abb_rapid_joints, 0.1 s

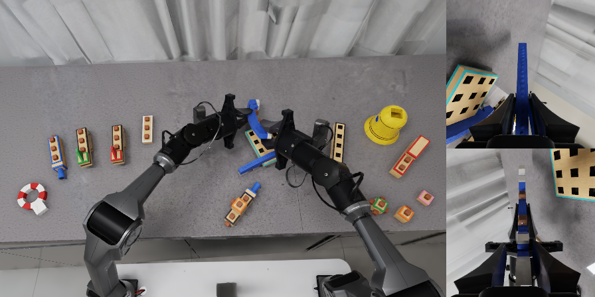R joints 19 76 -60 48 23 60, 379 -107 178, 71 52 -47, -57 5 -82, 31. L joints -31 112 -92 -58 20 -51, 463 -77 114, 57 -70 -44, 58 -4 81, 14. Camera -6 -8 888, 42 1 -91, -2 -100 -2
T_ROB_R: MoveAbsJ [18.8,76.1,-59.8,47.6,22.6,59.7], vmax, fine, tool0;
T_ROB_R: g_MoveTo 31.1;
T_ROB_L: MoveAbsJ [-31.3,112.4,-91.9,-57.8,19.9,-51.3], vmax, fine, tool0;
T_ROB_L: g_MoveTo 13.9;

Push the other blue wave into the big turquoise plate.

T_ROB_R: MoveAbsJ [15.3,68.8,-58.0,43.3,30.0,63.6], vmax, fine, tool0;
T_ROB_R: g_MoveTo 32.4;
T_ROB_L: g_MoveTo 0.0;
